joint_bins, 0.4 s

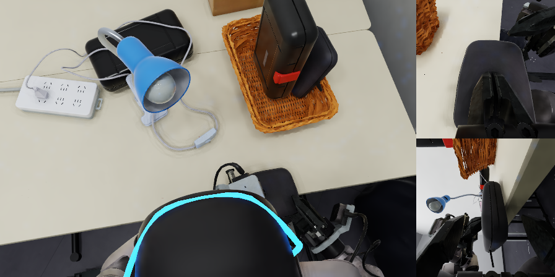R joints 34 -20 -20 3 82 48 54, 138 -180 15, 86 51 -3, -1 -4 -100, 81. L joints -24 12 -53 -35 -2 64 -26, 163 -113 38, 17 -82 -54, -98 -19 -2, 4. Camera 72 10 689, 33 -4 -94, -12 -99 0

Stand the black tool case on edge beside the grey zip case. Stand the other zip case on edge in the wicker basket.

128 127 130 129 128 126 129 254 127 128 127 128 128 129 127 10
